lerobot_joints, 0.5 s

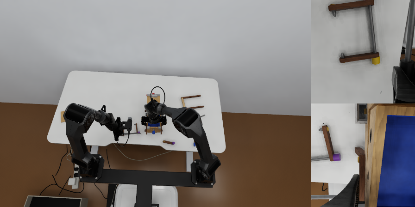R joints 47 124 -79 -1 49 43, 271 -22 130, -1 -1 -100, 7 -100 1, 98. L joints -21 106 -30 -34 17 98, 208 179 98, -7 -13 -99, -99 -6 8, 14. Camera -146 -27 1200, 47 0 -89, 5 -100 2
{"right_j1.pos": 47.0, "right_j2.pos": 124.3, "right_j3.pos": -78.8, "right_j4.pos": -1.5, "right_j5.pos": 49.2, "right_j6.pos": 42.6, "right_grip.pos": 99, "left_j1.pos": -21.4, "left_j2.pos": 105.8, "left_j3.pos": -30.1, "left_j4.pos": -34.0, "left_j5.pos": 17.2, "left_j6.pos": 98.3, "left_grip.pos": 14}

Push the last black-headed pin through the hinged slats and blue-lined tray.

{"right_j1.pos": 46.8, "right_j2.pos": 124.9, "right_j3.pos": -78.1, "right_j4.pos": -1.5, "right_j5.pos": 47.4, "right_j6.pos": 43.1, "right_grip.pos": 100, "left_j1.pos": -21.4, "left_j2.pos": 105.8, "left_j3.pos": -30.1, "left_j4.pos": -33.9, "left_j5.pos": 17.2, "left_j6.pos": 98.3, "left_grip.pos": 0}
